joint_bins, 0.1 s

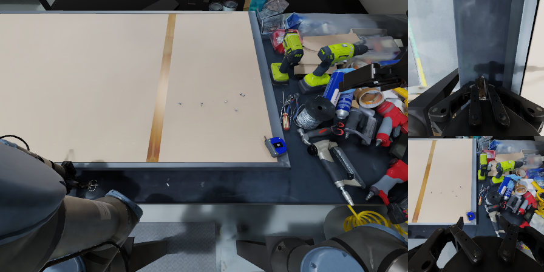R joints -72 -55 -112 -77 83 14, 375 -361 378, 45 1 -89, 2 -100 0, 87. L joints -31 -82 -151 -38 90 -32, 256 475 -24, 0 0 -100, 100 0 0, 17. Camera 88 -11 692, 46 -1 -89, 0 -100 1

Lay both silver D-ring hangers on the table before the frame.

128 128 128 128 128 128 254 128 127 128 130 128 128 9
